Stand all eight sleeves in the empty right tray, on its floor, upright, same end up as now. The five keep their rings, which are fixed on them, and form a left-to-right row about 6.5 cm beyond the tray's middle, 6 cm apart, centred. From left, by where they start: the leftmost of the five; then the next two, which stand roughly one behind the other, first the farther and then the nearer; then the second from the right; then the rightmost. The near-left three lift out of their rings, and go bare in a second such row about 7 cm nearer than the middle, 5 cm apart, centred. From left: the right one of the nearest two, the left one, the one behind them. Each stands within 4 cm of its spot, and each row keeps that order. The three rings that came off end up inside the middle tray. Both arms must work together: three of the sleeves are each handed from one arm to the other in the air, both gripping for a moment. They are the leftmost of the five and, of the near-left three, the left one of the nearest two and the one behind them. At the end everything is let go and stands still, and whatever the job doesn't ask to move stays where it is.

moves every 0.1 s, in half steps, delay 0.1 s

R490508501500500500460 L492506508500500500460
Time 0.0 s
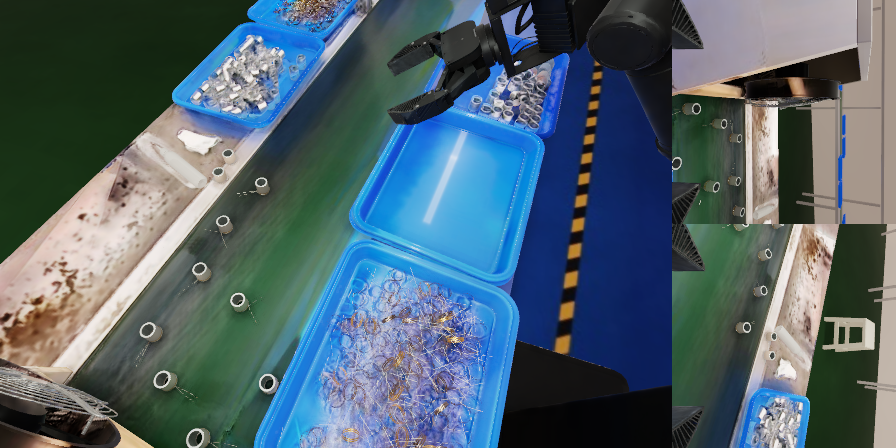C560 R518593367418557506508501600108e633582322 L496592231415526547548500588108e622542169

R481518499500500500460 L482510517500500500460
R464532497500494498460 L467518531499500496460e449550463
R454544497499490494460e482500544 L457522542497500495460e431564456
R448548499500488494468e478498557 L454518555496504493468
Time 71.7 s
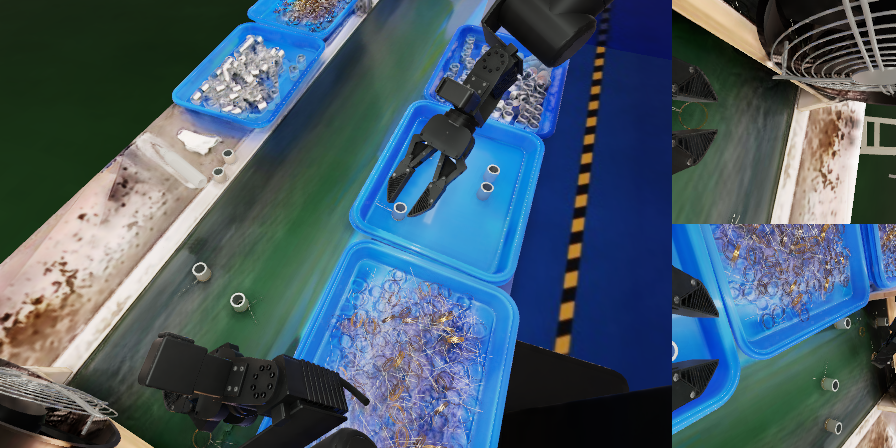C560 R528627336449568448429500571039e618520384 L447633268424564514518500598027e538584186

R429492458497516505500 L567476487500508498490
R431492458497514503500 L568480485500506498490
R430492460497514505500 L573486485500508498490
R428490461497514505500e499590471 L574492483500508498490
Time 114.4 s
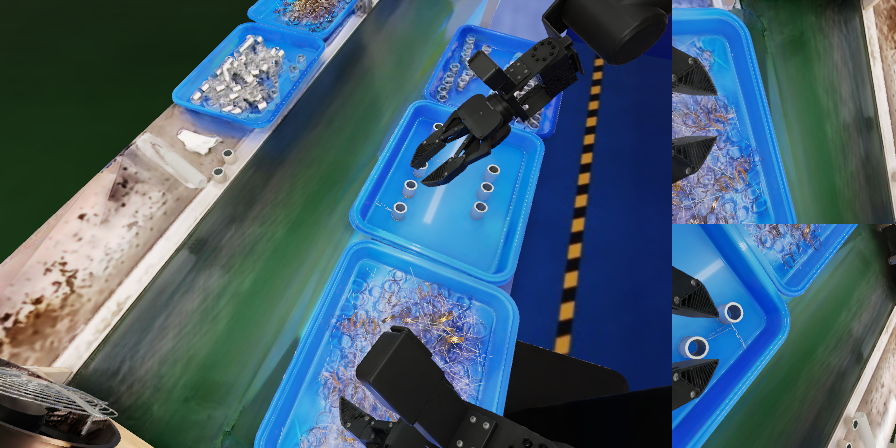C560 R541625356434571476466501594039e641515375 L509616263456582537565500576039e546575162

R522452513
R517468508
R512480507
R507492502e515500488
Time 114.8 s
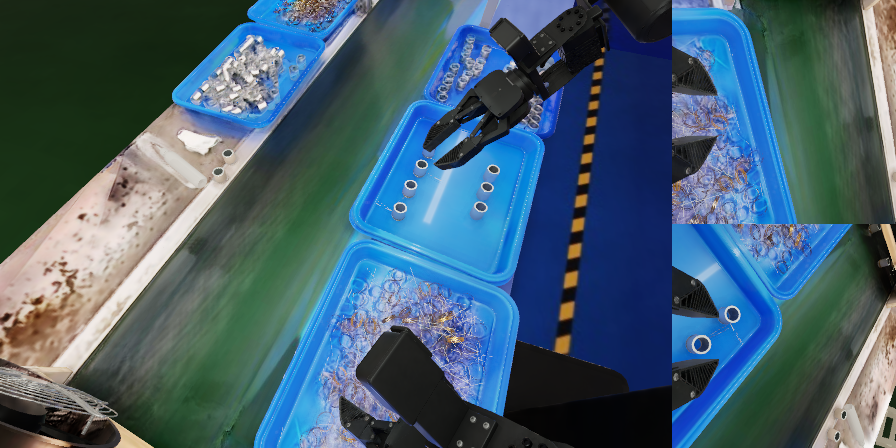C560 R545616358434571476466500594039e649510369 L509616263456582537565500576039e546575162

R505498503e510504491
hold
hold
hold
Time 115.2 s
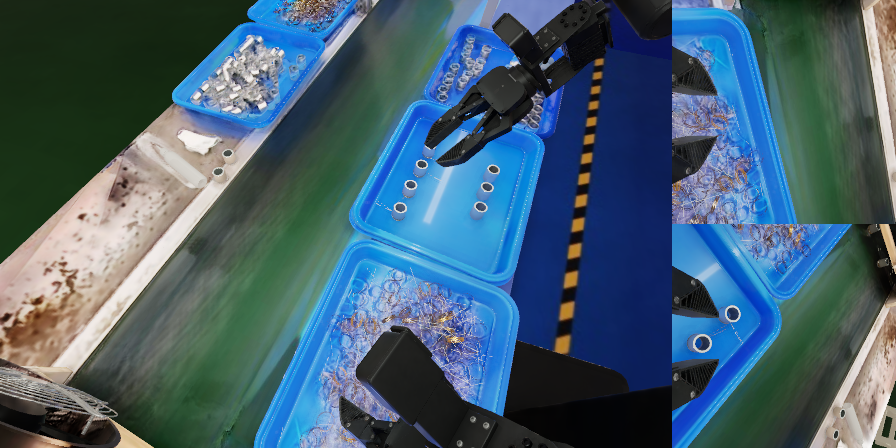C560 R545616358434571476466500594039e651510367 L509616263456582537565500576039e546575162

hold
hold
hold
hold
hold
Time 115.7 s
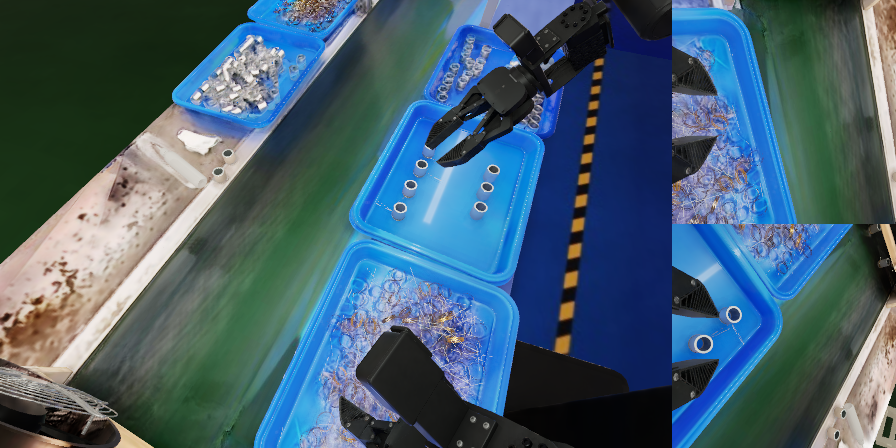C560 R545616358434571476466500594039e651510367 L509616263456582537565500576039e546575162

hold
hold
hold
hold
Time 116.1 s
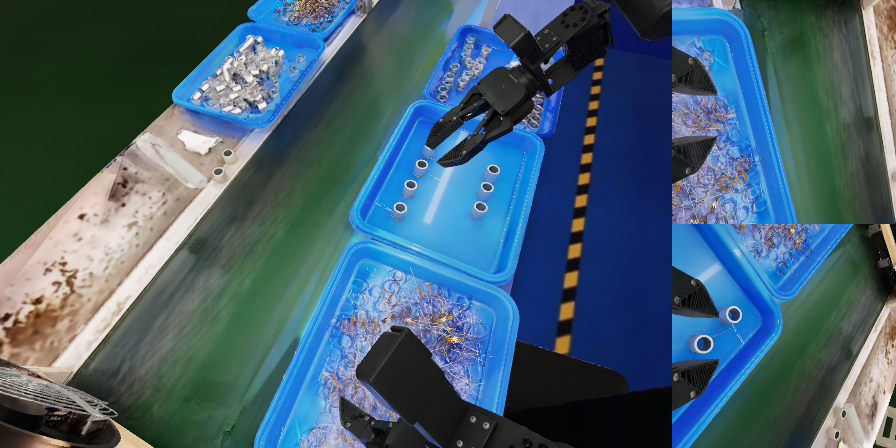C560 R545616358434571476466500594039e651510367 L509616263456582537565500576039e546575162

hold
hold
hold
hold
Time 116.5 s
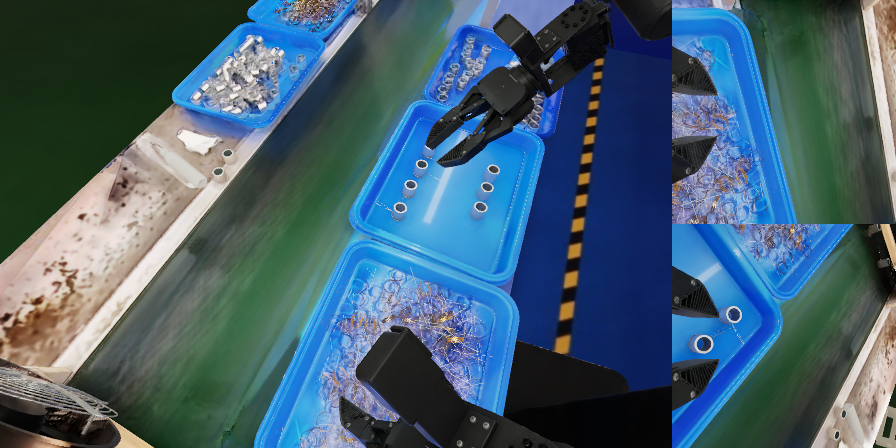C560 R545616358434571476466500594039e651510367 L509616263456582537565500576039e546575162

done
